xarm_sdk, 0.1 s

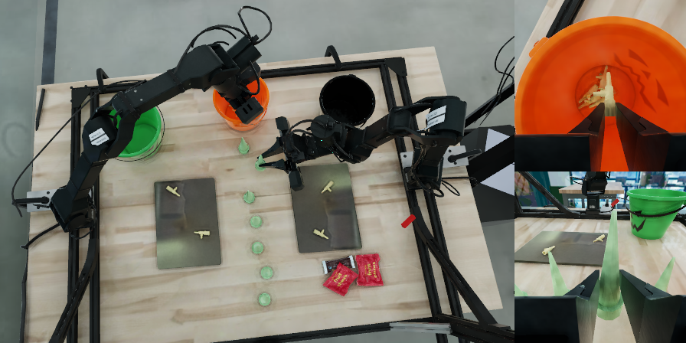R 77 -40 102, -8 96 -26, 100 9 0, 17. L 258 -2 112, 14 -25 -96, -88 -48 0, 9. Camera -194 -6 1035, 25 -2 -97, -11 -99 -1
right.set_servo_cartesian([76.9, -39.7, 102.0, 179.2, -74.9, 95.8])
right.set_gripper_position(180)
left.set_servo_cartesian([258.2, -2.3, 111.7, 179.9, -16.8, -61.2])
left.set_gripper_position(94)

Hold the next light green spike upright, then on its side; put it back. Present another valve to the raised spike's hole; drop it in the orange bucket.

right.set_servo_cartesian([77.0, -39.7, 102.2, 179.7, -74.9, 95.3])
right.set_gripper_position(0)
left.set_servo_cartesian([259.6, -4.0, 97.5, 180.1, -15.8, -60.9])
left.set_gripper_position(0)
